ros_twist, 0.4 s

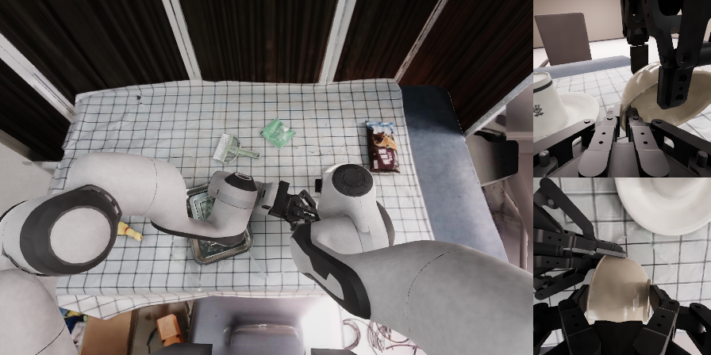R 414 -180 99, -2 -6 -100, 0 -100 6, 66. L 452 -168 62, -22 -95 -23, -97 24 -8, 6. Camera 222 -24 885, 39 2 -92, 4 -100 -1

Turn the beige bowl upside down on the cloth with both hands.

right_twist: {linear: {x: 0.000, y: 0.000, z: 0.000}, angular: {x: 0.00, y: 0.00, z: 0.00}}
right_gripper: {position: 0.066}
left_twist: {linear: {x: 0.001, y: -0.001, z: -0.001}, angular: {x: 0.00, y: -0.01, z: 0.00}}
left_gripper: {position: 0.000}
